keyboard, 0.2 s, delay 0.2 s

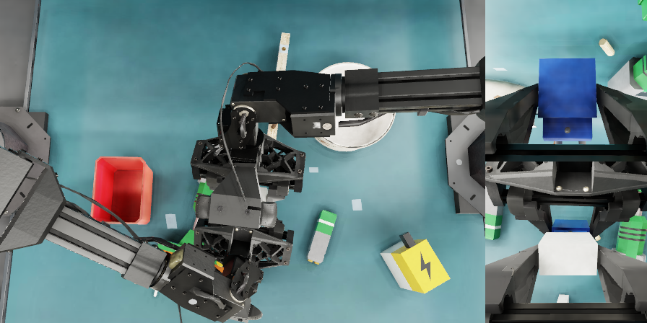R 12 643 79, 4 90 -43, -98 11 14, 45. L 15 732 66, 17 75 64, -98 7 18, 46. Camera 791, 0 98 20, 100 0 0

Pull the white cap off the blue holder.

R> a1 r6 x13 L> f1 s1 x13
